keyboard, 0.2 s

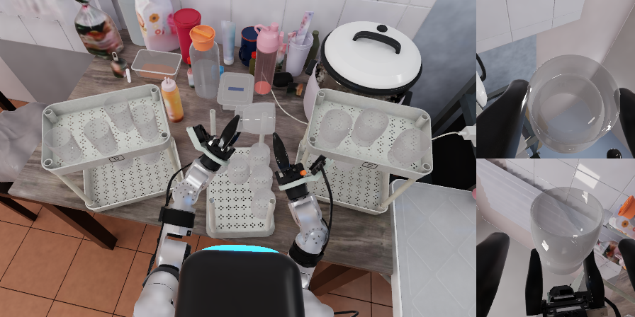R 97 557 375, -36 -39 85, 21 85 48, 76. L 13 554 428, 55 -59 59, -21 -78 -59, 59. Camera 907, 2 86 51, 100 -2 0

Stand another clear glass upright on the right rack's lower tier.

R> a6 r9 w22 q1 l1 z2 L> x15
